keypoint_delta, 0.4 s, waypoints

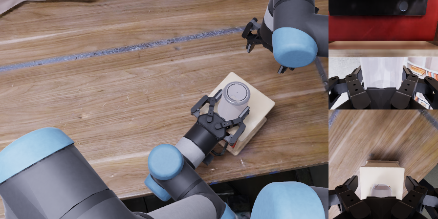R 250 879 555, 0 100 0, 75 0 -66, 85. L 177 955 475, 66 -11 74, -75 0 67, 65. Camera 1117, 0 90 43, 100 0 0

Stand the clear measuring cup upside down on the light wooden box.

R500500500 L498498497485501514513501488
